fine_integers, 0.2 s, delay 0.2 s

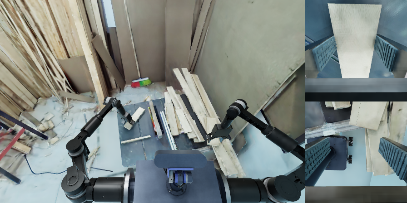R 356 -329 181, -1 0 -100, 6 -100 0, 76. L 592 308 32, 14 -9 -99, 52 86 -1, 60. Camera -127 66 1237, 62 3 -78, 1 -100 -3
35642,-32904,18145,31401,897,-102,7552,59210,30788,3228,7988,28684,-760,5963

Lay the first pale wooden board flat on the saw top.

35449,-35812,15865,31330,-2277,-109,7584,59382,30771,2143,7970,28652,-725,4832
